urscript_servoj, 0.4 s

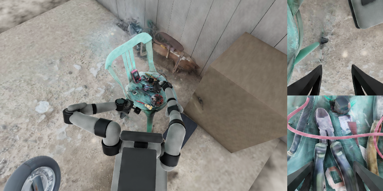R joints -38 0 -18 -39 -30 10 -63, 598 -54 17, 12 50 -86, 97 -23 0, 57. L joints -59 64 -81 -134 -18 41 -64, 316 135 133, 0 -1 -100, -93 36 0, 43. Camera -173 -9 1319, 47 2 -88, 9 -100 2
servoj([-0.6651, 0.0004, -0.3072, -0.6844, -0.5261, 0.1729, -1.0943]) # right
rq_move(94) # right
servoj([-1.0316, 1.1101, -1.4219, -2.3387, -0.3120, 0.7189, -1.1167]) # left
rq_move(132) # left

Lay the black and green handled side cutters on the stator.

servoj([-0.7148, 0.1817, -0.4745, -0.7692, -0.2964, 0.1843, -1.0928]) # right
rq_move(209) # right
